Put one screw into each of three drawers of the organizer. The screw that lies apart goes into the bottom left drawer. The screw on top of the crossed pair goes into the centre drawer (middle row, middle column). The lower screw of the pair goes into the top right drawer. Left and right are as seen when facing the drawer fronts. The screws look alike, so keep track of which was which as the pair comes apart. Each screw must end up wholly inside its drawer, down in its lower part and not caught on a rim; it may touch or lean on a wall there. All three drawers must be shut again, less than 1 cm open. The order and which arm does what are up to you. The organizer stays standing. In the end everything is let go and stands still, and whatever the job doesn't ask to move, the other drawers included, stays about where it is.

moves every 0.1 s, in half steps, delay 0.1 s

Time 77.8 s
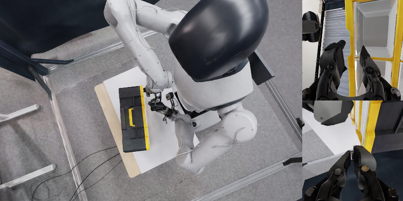C578 R499723307482598503402482489004e474624363 L500738295415471543466594494023e551696215

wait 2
L477500496500502500500
L454500495
L449494490e512498488
L461492494e526506481
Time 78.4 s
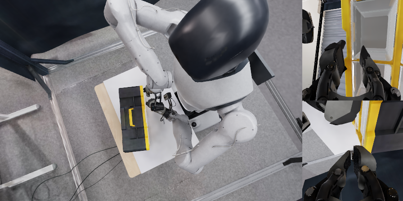C578 R499723307482598503402482489004e474624363 L495738295415472545466594495023e550695216

L479498488500496500477
L493500492500498500477
L494500493500498500488
L495498496500500500494
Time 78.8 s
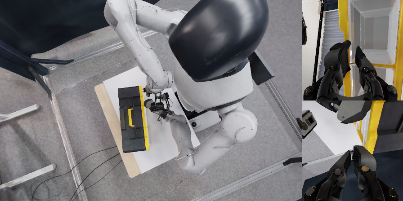C578 R499723307482598503402482489004e474624363 L492738295415472545466594494007e553696214

L495498496500500500494
L495496496501500503494
L508496497
L518498499
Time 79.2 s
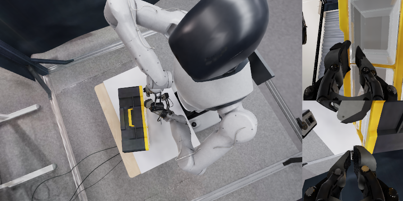C578 R499723307482598503402482489004e474624363 L492737294415471545466594495007e554696213

L529500504501500498494e540516485
L532498508e540514485
L536494507502502496494
L538494508502504496495
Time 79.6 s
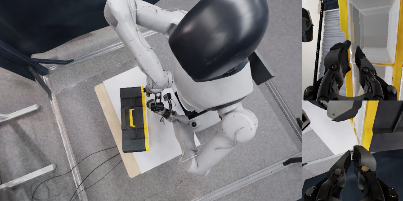C578 R499723307482598503402482489004e474624363 L497738294414473544467594494006e558698212

L535494509502506496495
L523494513501506498495
L521494512
L521494512500506500495
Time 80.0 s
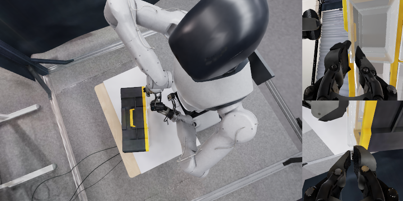C578 R499723307482598503402482489004e474624363 L502738294414475544470595494006e556696211

L518494513498506499495e497494497
L518494513e502498496
L517496510503504499495
L519496511501506498495
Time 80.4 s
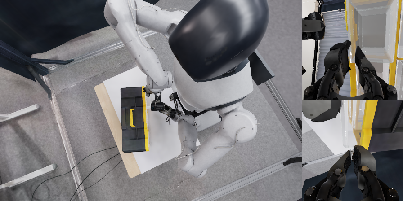C578 R499723307482598503402482489004e474624363 L505738294414477545471595494006e553694212

L515494511501506498495e502496496
L511494509
L506494507
L505494509
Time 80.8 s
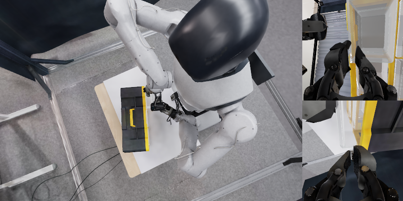C578 R499723307482598503402482489004e474624363 L507738294414478546472596494006e553694212

L505494509
L505494509
L504496506
L502496505
L502498505
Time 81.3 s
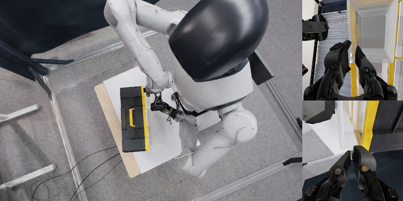C578 R499723307482598503402482489004e474624363 L507738295414477547472596495006e553694212

hold
hold
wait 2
L500500500500500500515
L500500500500500500515
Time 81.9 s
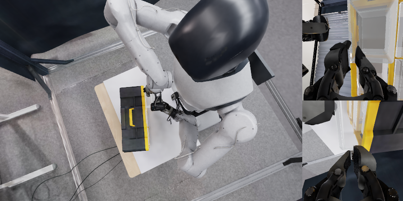C578 R499723307482598503402482489004e474624363 L507737296415477547472596495008e552694212

L499500497500500500511
L497506492
L497506492
L499506493
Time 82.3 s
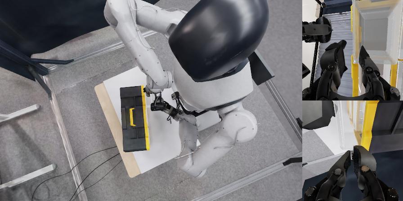C578 R499723307482598503402482489004e474624363 L507736296415476548471596496020e552694212

L500506496
L499504497
hold
L509502491497510492500
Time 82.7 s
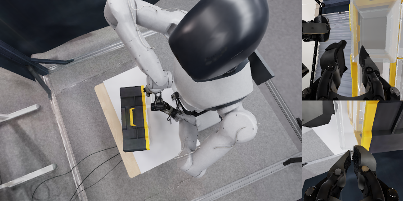C578 R499723307482598503402482489004e474624363 L507737296415477547471596496020e552693211

L517502481495522487500
R498518490499500508496 L520500474495526487500e525446439
R493536481498500514496 L520500476493528486500e533448440
R498544486501500513496 L520510485496524485500
